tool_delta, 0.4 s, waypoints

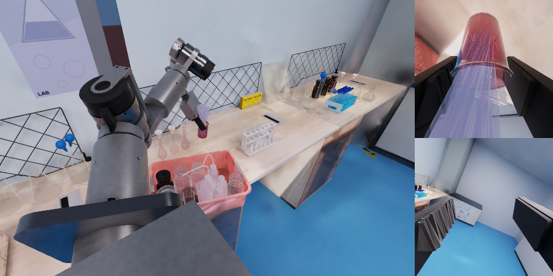R 452 -75 -366, 78 -12 61, 50 -46 -73, 72. L -21 516 853, 48 87 -4, 9 -1 100, 48. Base. Head 55 35. Camera 665, 0 57 82, 100 0 0

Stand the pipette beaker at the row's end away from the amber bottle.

R500500500500500500500 L493567532475497459494 B500500500
